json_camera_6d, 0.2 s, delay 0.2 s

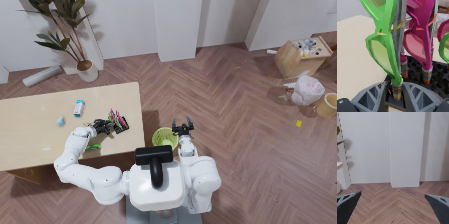R 91 49 1422, -13 -78 62, 99 -10 8, 85. L -402 80 1459, 59 -30 75, 74 58 -35, 20. Camera 1326, -2 -51 -86
{"right": {"position": [0.091, 0.049, 1.422], "rotation": [0.000, -0.622, -0.783, 0.992, -0.098, 0.079], "gripper": 0.085}, "left": {"position": [-0.402, 0.080, 1.459], "rotation": [0.328, -0.756, -0.567, 0.736, 0.580, -0.348], "gripper": 0.020}}

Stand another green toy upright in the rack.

{"right": {"position": [0.091, 0.049, 1.422], "rotation": [0.000, -0.622, -0.783, 0.992, -0.098, 0.079], "gripper": 0.085}, "left": {"position": [-0.422, 0.084, 1.448], "rotation": [0.392, -0.737, -0.550, 0.711, 0.623, -0.327], "gripper": 0.022}}
